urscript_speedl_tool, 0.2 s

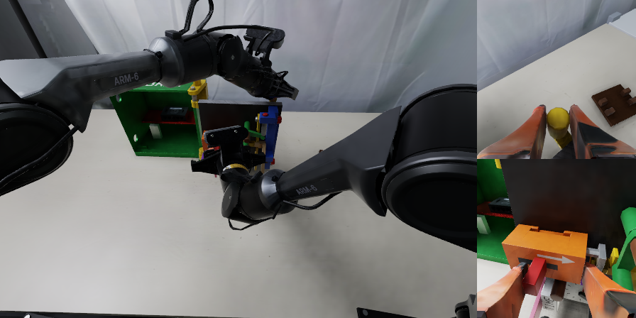R -35 358 403, -21 30 93, 98 3 21, 53. L 84 238 480, 53 57 63, 76 1 -64, 20. Camera 481, 0 70 72, 100 0 0

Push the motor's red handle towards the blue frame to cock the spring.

speedl(in_tool([-0.002, 0.016, 0.001, 0.00, 0.00, 0.00]), a=5) # right
rq_move(164) # right
speedl(in_tool([0.000, 0.000, 0.000, 0.00, 0.00, 0.00]), a=5) # left
rq_move(255) # left
